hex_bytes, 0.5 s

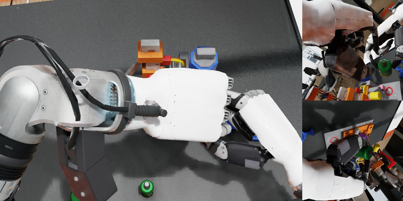R 71 586 216, -90 38 22, -3 -55 83, 32, tips 11 80 184, 0 128 183, -11 82 116, -28 85 117, -46 87 119. L 52 536 201, 12 93 35, -98 6 19, 39, tips 6 -75 185, -4 -132 181, -16 -83 118, -33 -83 117, -51 -87 118. Camera 769, 0 92 39, 100 0 0

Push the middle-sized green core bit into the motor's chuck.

5F574489266274FA2FFFF8008008008008008008008008008008008008008008007B6A7D7F674E7BA64C87B800800800800800800800800800800800800800800800
